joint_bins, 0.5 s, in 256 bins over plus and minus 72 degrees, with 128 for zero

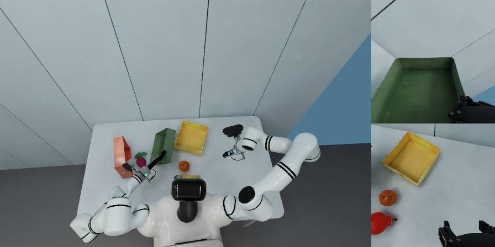R joints 65 35 -156 -119 86 51 52, 315 -265 252, 24 4 -97, 18 -98 0, 62. L joints 4 -94 131 87 -6 25 -80, 373 99 214, 73 -66 -18, -23 -49 84, 2. Camera -153 10 1371, 52 -3 -85, -8 -100 -1

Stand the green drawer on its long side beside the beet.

128 128 128 128 128 128 128 255 137 122 122 114 122 149 107 0
